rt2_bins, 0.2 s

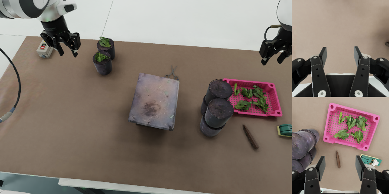R 540 -388 313, 1 -1 -100, 20 -98 1, 56. L 546 364 279, -5 -5 -100, -10 -99 6, 55. Camera -10 5 864, 54 6 -84, 9 -100 -1

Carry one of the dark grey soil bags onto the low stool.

0 122 132 123 130 122 142 92 122 108 123 128 122 111 92
